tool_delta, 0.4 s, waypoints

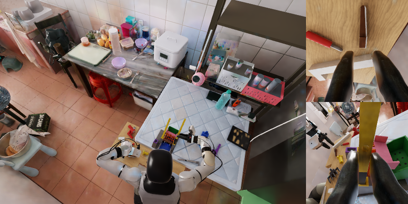R 200 1057 451, -92 21 33, 39 53 76, 14. L -158 1143 349, -9 100 1, -25 -1 -97, 25. Camera 1199, 1 82 57, 100 -2 0

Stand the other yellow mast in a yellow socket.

R488500502500498502486 L500500500500500501501
